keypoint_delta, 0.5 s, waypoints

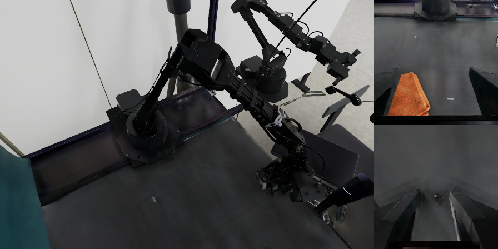R 279 698 275, 4 97 -23, -98 0 -18, 27. L 198 437 -97, -49 20 85, 86 -2 51, 66. Camera 712, 0 80 60, 100 0 0

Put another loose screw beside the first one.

R500500499478500499519500507 L500500500500499500500499500
